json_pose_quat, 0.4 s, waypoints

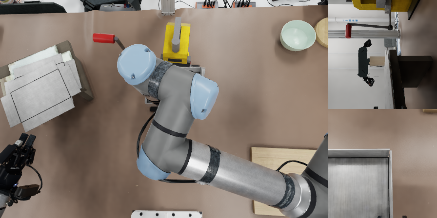R 490 -26 178, -1 -20 -98, -100 1 0, 31. L 383 458 168, 94 -34 -3, -3 1 -100, 35. Camera 318 -35 833, 23 5 -97, 0 -100 -5
{"right": {"position": [0.490, -0.026, 0.178], "rotation": [0.074, 0.700, -0.707, 0.071], "gripper": 0.031}, "left": {"position": [0.383, 0.458, 0.168], "rotation": [0.400, -0.413, 0.587, -0.571], "gripper": 0.035}}

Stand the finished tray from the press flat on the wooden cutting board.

{"right": {"position": [0.490, -0.027, 0.177], "rotation": [0.076, 0.698, -0.709, 0.072], "gripper": 0.000}, "left": {"position": [0.382, 0.458, 0.163], "rotation": [0.406, -0.416, 0.584, -0.567], "gripper": 0.036}}
